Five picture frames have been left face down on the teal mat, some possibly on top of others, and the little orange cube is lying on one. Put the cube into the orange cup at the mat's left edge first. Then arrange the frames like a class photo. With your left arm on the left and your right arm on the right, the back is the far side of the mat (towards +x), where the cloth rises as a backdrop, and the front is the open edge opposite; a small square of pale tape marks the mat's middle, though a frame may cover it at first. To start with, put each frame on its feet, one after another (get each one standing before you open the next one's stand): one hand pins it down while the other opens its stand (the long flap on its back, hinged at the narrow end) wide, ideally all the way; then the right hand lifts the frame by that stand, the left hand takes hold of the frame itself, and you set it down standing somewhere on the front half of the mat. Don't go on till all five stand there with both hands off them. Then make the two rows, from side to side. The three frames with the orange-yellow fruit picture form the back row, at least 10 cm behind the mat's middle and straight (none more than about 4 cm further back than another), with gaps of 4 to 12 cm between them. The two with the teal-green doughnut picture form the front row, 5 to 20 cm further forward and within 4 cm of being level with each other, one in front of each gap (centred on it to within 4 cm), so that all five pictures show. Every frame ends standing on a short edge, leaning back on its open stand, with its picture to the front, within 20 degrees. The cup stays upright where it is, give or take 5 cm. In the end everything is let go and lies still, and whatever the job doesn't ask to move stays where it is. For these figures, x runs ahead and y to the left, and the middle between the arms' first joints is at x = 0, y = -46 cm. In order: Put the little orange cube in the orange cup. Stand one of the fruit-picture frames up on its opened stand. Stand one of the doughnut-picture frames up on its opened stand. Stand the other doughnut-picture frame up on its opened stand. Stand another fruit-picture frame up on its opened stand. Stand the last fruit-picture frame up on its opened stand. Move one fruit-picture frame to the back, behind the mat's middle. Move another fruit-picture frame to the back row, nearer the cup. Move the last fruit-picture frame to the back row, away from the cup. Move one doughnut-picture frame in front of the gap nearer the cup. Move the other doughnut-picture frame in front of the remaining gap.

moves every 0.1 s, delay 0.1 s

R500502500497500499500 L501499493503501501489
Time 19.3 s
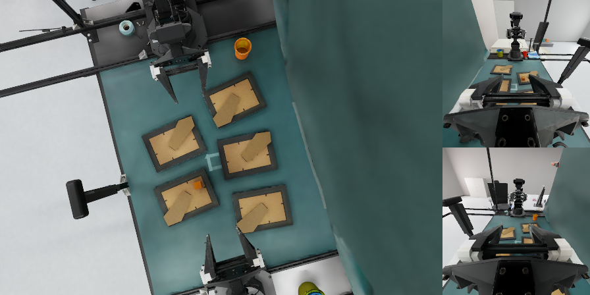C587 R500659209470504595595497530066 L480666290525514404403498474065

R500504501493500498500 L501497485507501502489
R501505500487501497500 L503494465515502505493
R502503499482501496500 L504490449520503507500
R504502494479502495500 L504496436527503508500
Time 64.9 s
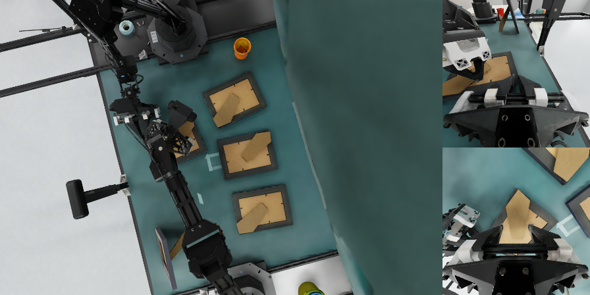C587 R460729271507598517587503450065 L432729268518535408402501481007

R503517495497500498500 L502506499
R502515496497500498500 L502506499
R501511497 L502506500
R502511497 L502505501
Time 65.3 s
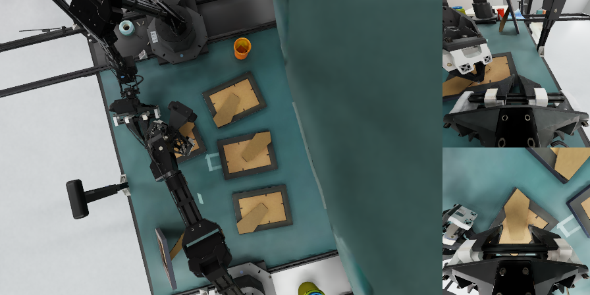C587 R461730271508598516587501450065 L432729268518534408402500481007

R501510497 L502505500
R502511497 L502506501
R502511497 L502505501
R501510498 L502506501
R502510497 L502505500
R502511497 L502505500
R502511498 L502505500
R501511497 L502505501
R502510497 L502505501
R502510497 L502505501
R502511497 L502505501
R502511497498500499460 L502505501
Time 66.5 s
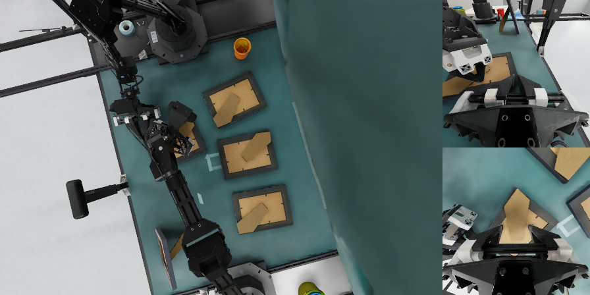C587 R461730271508598516587501450065 L432729268518534408402500481007

R502510498498500500460 L502505501
R501511497498500500460 L502505501
R500510497498500500460 L502505501
R500510496498500500460 L502505501
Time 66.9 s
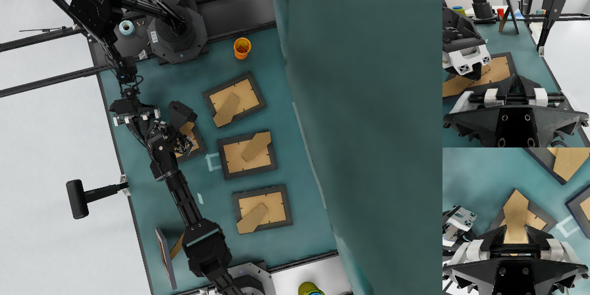C587 R461730271509598516587500450046 L432729267518534408402500481007

R500510497498500500460 L502505501
R499502499502500498490 L502506501
R499494500505500497490 L502506501
R499490500512500491490 L502506501
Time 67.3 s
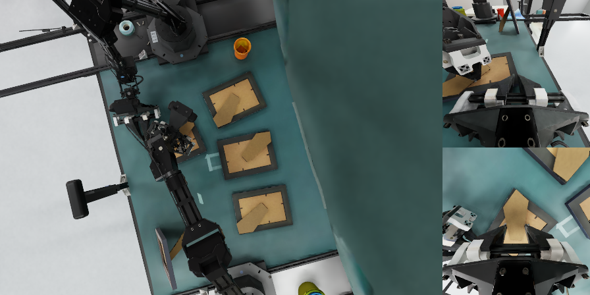C587 R461730271509598517587500450046 L432729267518534408402500481007

R499487499519500486490 L502505501
R498483498523499483490 L502505501
R497479498525498482490 L502506501
R496480497525497481490 L502506501
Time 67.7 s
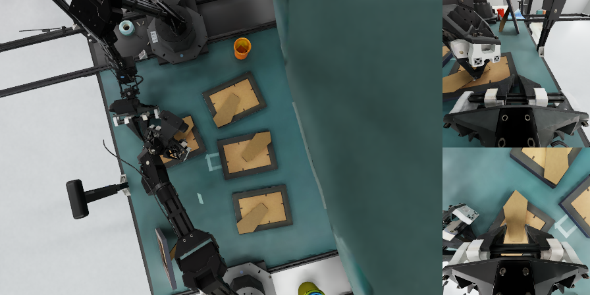C587 R461729271525590537586497448045 L432729267518534408402500481007

R494481496525497481490 L502506501
R493482494524497481490 L502506501
R493483493523497481490 L502506501
R493486493519497484490 L502506501
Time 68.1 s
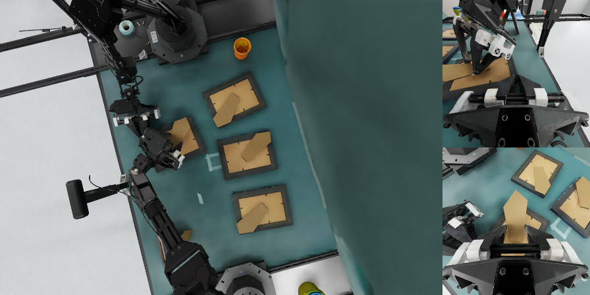C587 R460725269542568560585494447045 L432729267518534408402500481007

R494488495514497487490 L502506502
R496493497508498492490 L502506503
R497495498504498495490 L502506503
R497496499502498497490 L501500508
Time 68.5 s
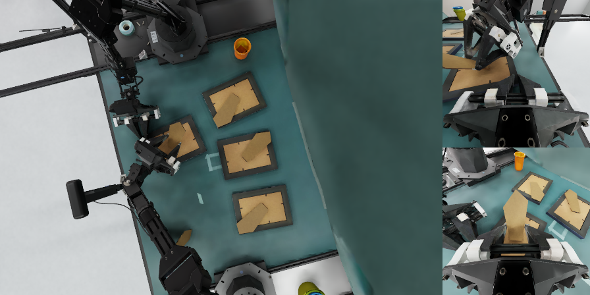C587 R459722268549554569584492447045 L432729267518534408402500481007

R498496499501499497490 L500494513
R498490499 L498478522502501497500
R497484499 L496463528500502494500
R505472492498501505490 L499457513497503488540
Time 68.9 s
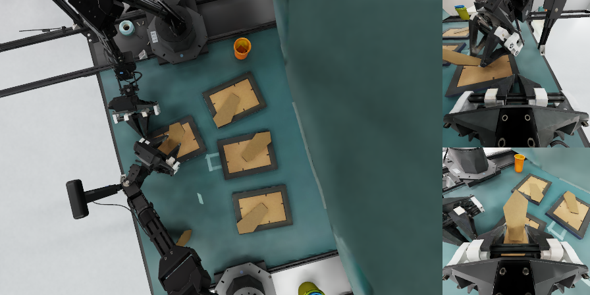C587 R459722268550552569584491447045 L432726271520537409402503480006

R512461486494502512490 L504462498497503482540
R525454469491506523490 L512468485497502479533
R536454457488509531490 L515470480496501478513
R539459446488511536490 L515468475495501478500
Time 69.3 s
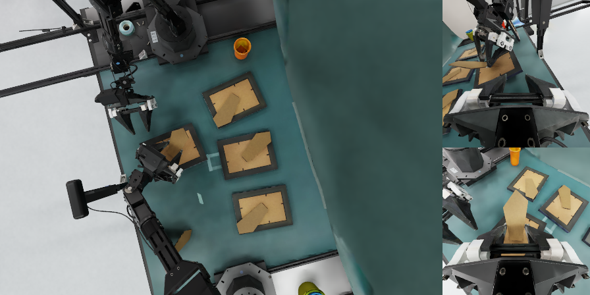C587 R463713260542567562583499445045 L434715272523532408405526485049

R536465439489511538490 L514467474495501478500
R525473446492509532490 L515466475495500478500
R516480455495507525490 L516466476496499477500
R508489473497504516490 L517465478496498478500
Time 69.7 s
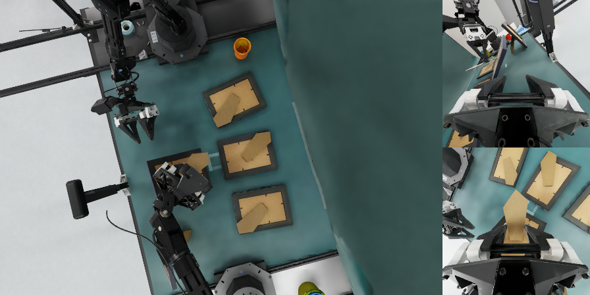C587 R475701241517586548571523433045 L440708264529523407416553487051

R504495485499502509490 L518464478496498478500
R502498495500501504490 L516468482496498482500
R501498499 L512472486496498487500
L505479491496499493500
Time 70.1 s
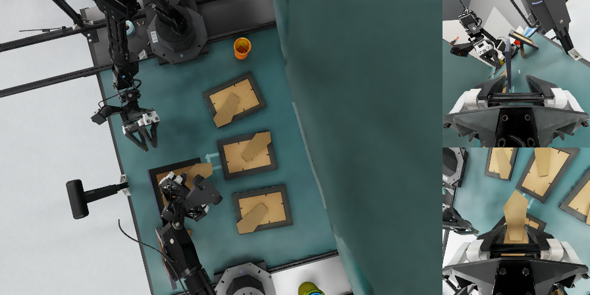C587 R476700235510588546567529431045 L446700258536515408434573486051

L501484495496500498500
R501498500 L499486496496500500500
L499487497496500501500
L499488497496500501500
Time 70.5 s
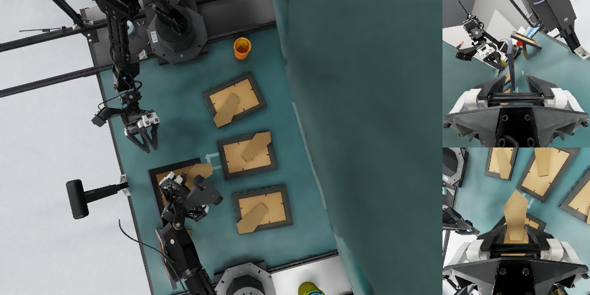C587 R476699235509588547566530431045 L447698257536513408437576486051

L499488497496499501500
L500491498497499501500
L499494499
L500497500
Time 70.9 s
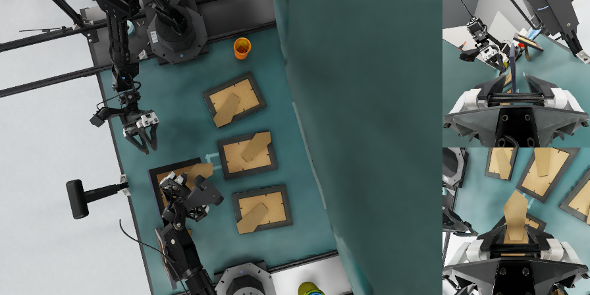C587 R476699235509588547566530431045 L447696256537510408437575483051

hold
hold
hold
L503498494
L507497488500500501500
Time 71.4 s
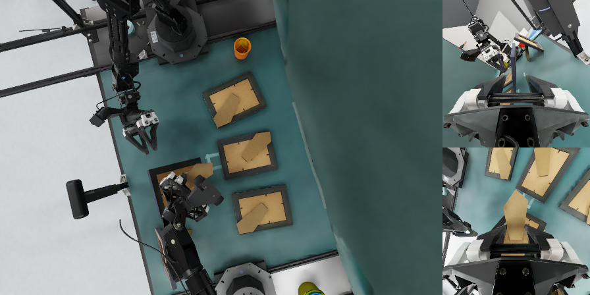C587 R476699235509588547566530431045 L447695256537510408436575483051

L514495476499500503500
L520495466499500504500
L520498462499500503500
L518505462
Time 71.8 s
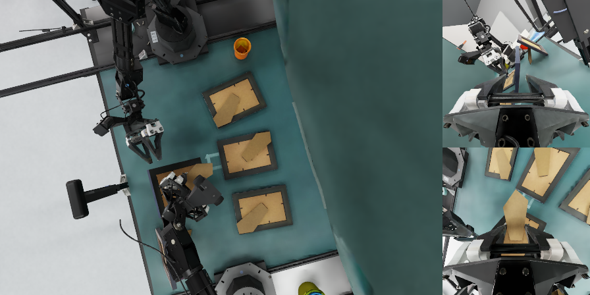C587 R476699235509588547566530431045 L452692248537509408434573481051

L510507473
L505507483
L501507492
L499506496
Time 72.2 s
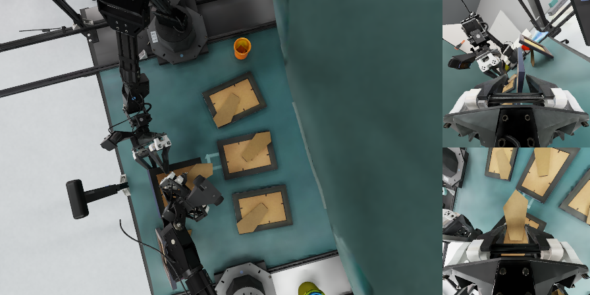C587 R476699235509588547566530431045 L456693239537509408434573480051

L499506498
L500505499
L500506499502500501460
L500505499501500501460
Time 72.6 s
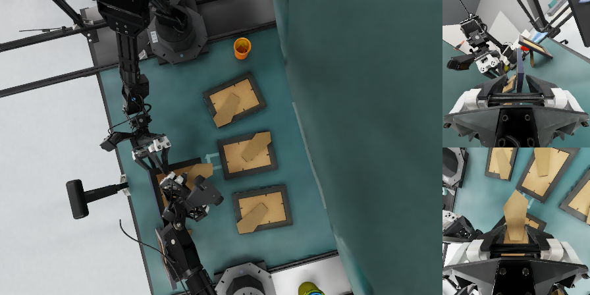C587 R477699235509588547566530431045 L456693239537509408434573481045

L501505500501500501462
L502502500500500501481
R498501500 L502500500500500500487
R498501500 L502501500500499500487
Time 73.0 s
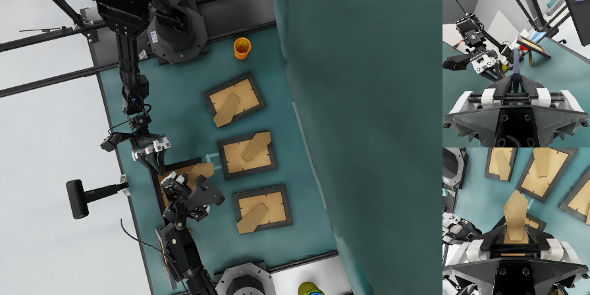C587 R477699235509588547565530431045 L455694238536510407433572482013

R498500500 L502501500500499500487
R498500500
R498501500
R498501500
R498501500
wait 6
R499499500500500500521
R498499499500500500521
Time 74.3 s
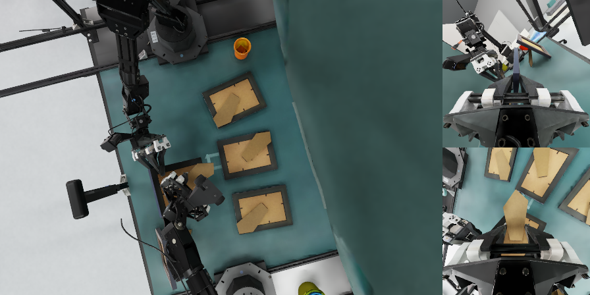C587 R477699235509588547566530431046 L455694238537510408433572482013

R498495497500500500518
R501491497 L496497499
R504475490 L493496499
R502460484 L494497500
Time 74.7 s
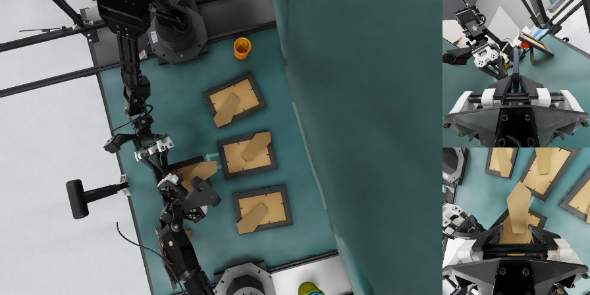C587 R475698234509588546567529432065 L458695239539511409433572480013

R501460484 L494495498499502502490
R501469488 L494493497498502505490
R504482495 L494484493495501515490
R506490499 L493474489492501524490
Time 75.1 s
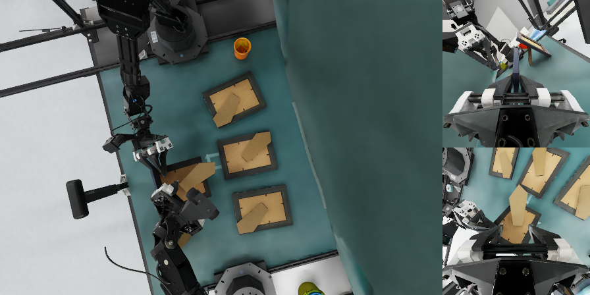C587 R474688228509588547567530432065 L456695238537513408430569482013

R508496504498502499500 L491467486489501533490
R510498508497502499500 L491464485487501537490
R521504520491503497500 L492473485488501539490
R533511531486505495500 L493481485488501540490
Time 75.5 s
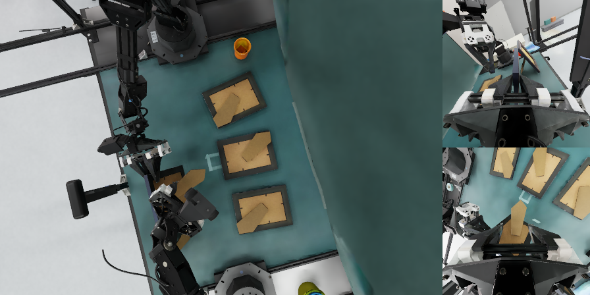C587 R474687229508589545568528432065 L452688233529515406409534477013

R550519543479506496500 L493496485490501539490
R559524548474506498500 L492505485491501538490
R567528547473505503500 L494514488494501529490
R570529543473503507500 L495518490496500521490
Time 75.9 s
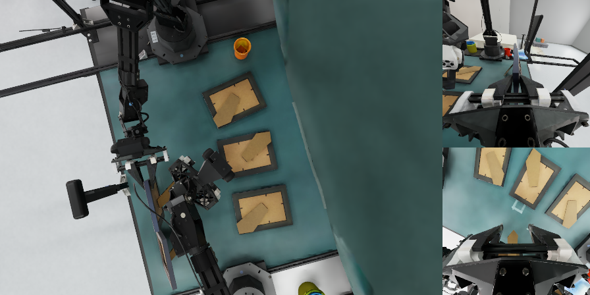C587 R488694243514597522569506428065 L449688229521516404404483476013

R571528537476500512500 L499519494498500511490
R573528532478499516500 L501519496499500505490
R572525524482498519500 L503515498
R570523518486498520500 L504513499
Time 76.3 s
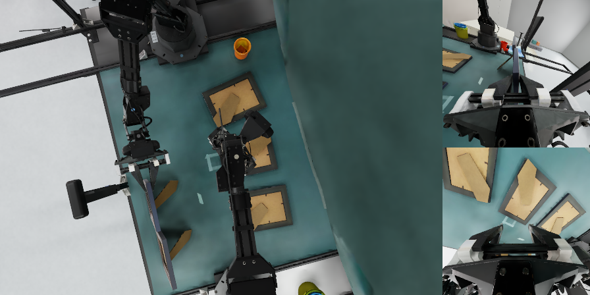C587 R511705257501600493572494431065 L447695227518517403408467477013

R555515511491499516500 L503511499
R539509506495500512500 L504508500
R520500502498500507500 L503506500
R509496500499501504500 L504506500
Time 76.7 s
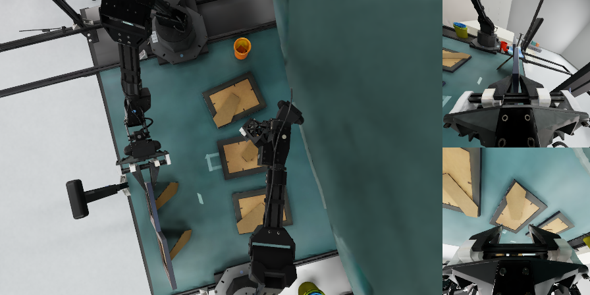C587 R528712261486597481575498434065 L447696227518516403408467478013

R505494499 L503507501
R506494499 L503507501
R506494500 L503507501
R506494499 L503507501
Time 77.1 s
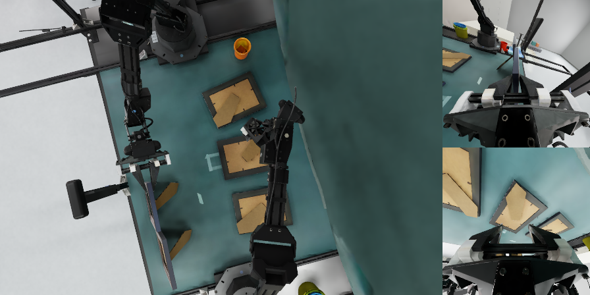C587 R528712261484597481575499434065 L447696227518516403408467478013

R505495499 L503506501
R505496499 L503505501
R503496500 L502505501
R501496500 L502505501
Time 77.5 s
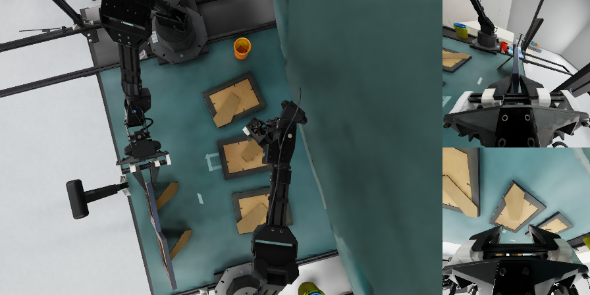C587 R529712261483597480575500433065 L447696226518515403408467478013

R500497501 L503505501
R499498500 L502505501
R500498500 L502506501
R500498500 L503505501
R500497500 L502505501
R500497500 L503505501
R500498500 L502505501
L502505501
L502505501
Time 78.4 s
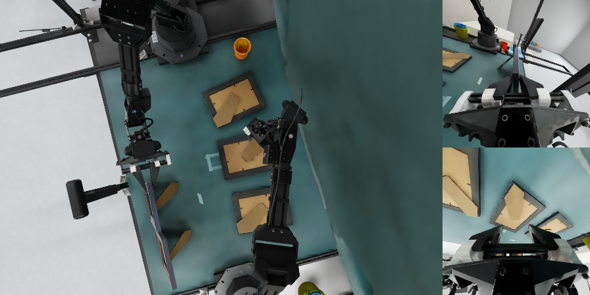C587 R529711261483597481575500433065 L447696226518515403408467478013

L502505501
L502505501
L502505502501499500540
L502505502501499500540
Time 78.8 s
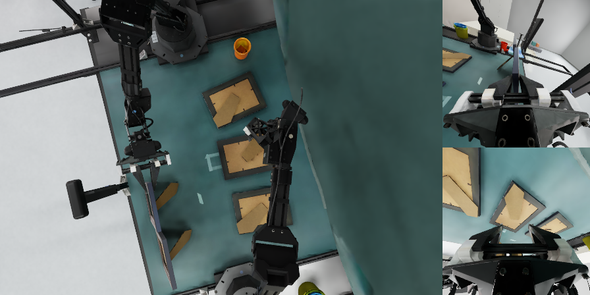C587 R529711261483597481575500433065 L448697226518516403408467477017

L500501505500500500531
L498496507499500500511
L494492521
L492487533
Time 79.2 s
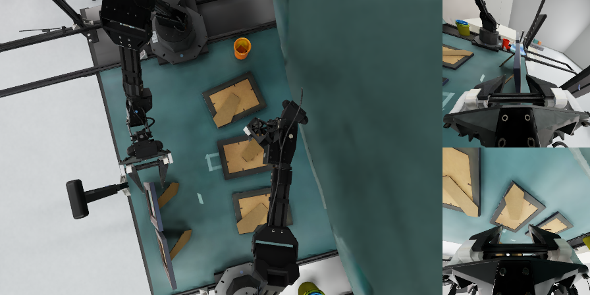C587 R529711261483597481575500433065 L449700228520519404408468475051

L503487542501500498500
L518493544504498496500
L541503536509495495460
L558512527513493494460
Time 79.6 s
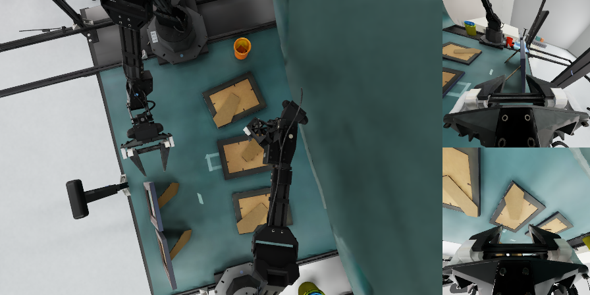C587 R529711261483597481575500433065 L452699241521523405408473473045

L567517526515492494470
L566519528515493494489
L561519533516494496500
L557520537516494496500
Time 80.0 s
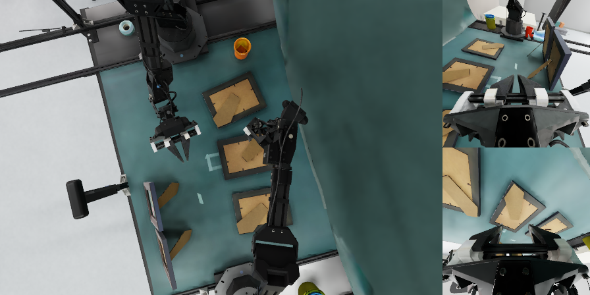C587 R529711261483597481575500433065 L475707251532539414409487460007

L550519539515494497500
L542518539514495498500
L529512531510497500500
L519507523507498500500
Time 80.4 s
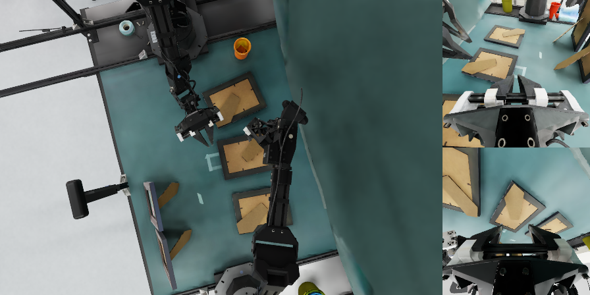C587 R529711261483597481575500433065 L493715264540554425412498452007

L507502511
L501499505
L498497501
L497496501
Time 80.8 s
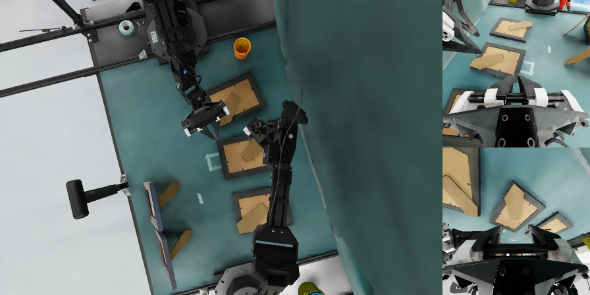C587 R529711261483597481575500433065 L496717268540557429413501451007

L498496500
L498496500
L498498500
L498498500
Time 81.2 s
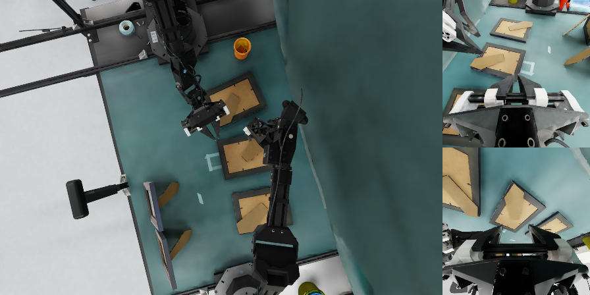C587 R529711261483597481575500433065 L496716268541557429413501451007

hold
hold
hold
hold
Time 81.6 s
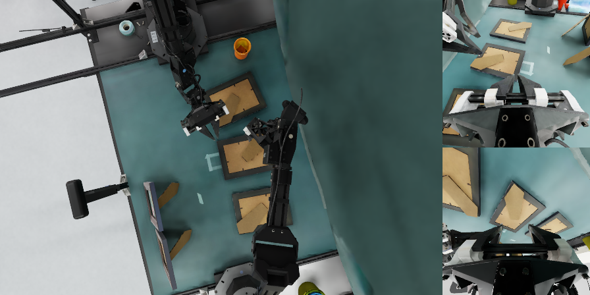C587 R529711261483597481575500433065 L496716268540557428412501452007

R498508500 L503507497
R498516501 L507514495
R496529499 L512524490
R494541497 L516530485
R493541496 L514528485
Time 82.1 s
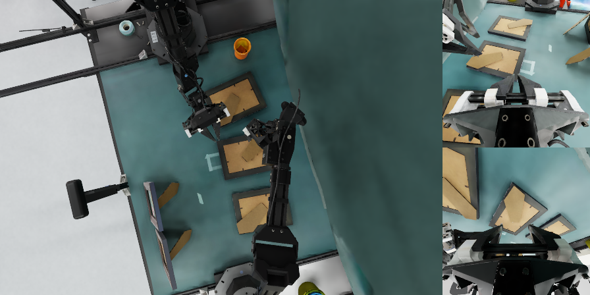C587 R529716261483597482574501433065 L497721267540557428412500452007

R493539496 L510524488
R493534497 L506518493
R494531497 L504513495
R495526497 L504510497
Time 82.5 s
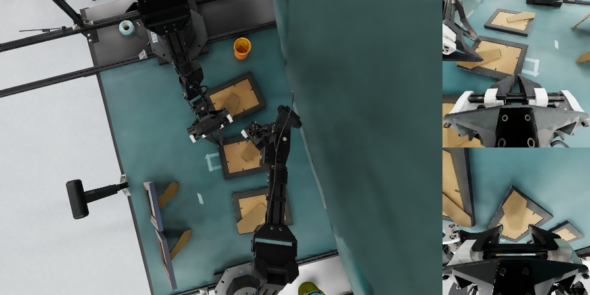C587 R529725261483597484574501433065 L499729264540557428412501452007

R495523497498498501500 L504510498
R495521497498498501500 L503510499
R496520497497499501500 L503511501
R496517497497499500500 L502510502
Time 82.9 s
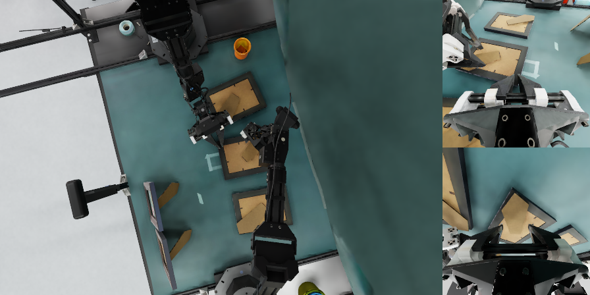C587 R528729261483597484574502433065 L500729262541554426412501452007

R496515497 L502511504503499502500
R496512497 L502511504503499502500
R496512497 L502511504503499502500
R496512497 L502511504503499501500
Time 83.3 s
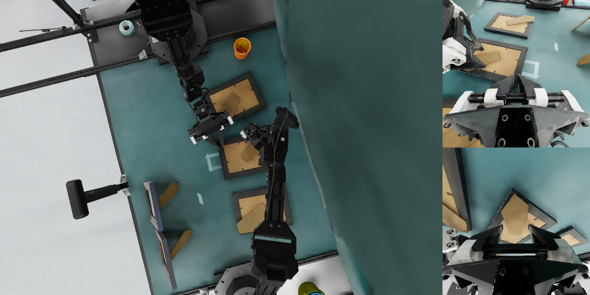C587 R528730261483597483574502433065 L500729262541554426412500452007

R496510497 L502510504503499501500
R497508497 L502511504503499501500
R497508498 L501510504503499502500
R497508498 L501510504503499502500
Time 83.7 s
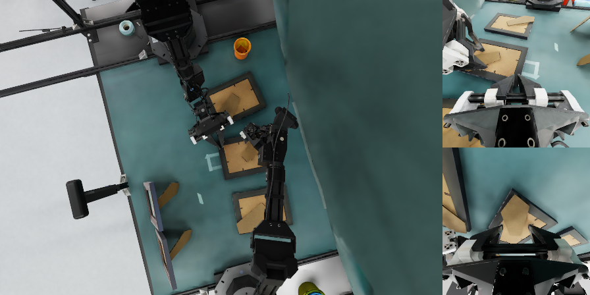C587 R528731260483597483575501433065 L500729262541553426412500452007

R497508497 L501511504504499502500
R497508497 L501511504504499502500
R497508498 L501510504504499501500
R497508498 L501511504503500501500
R497508498 L501510504503500501500
R498508498 L501511505503500501500
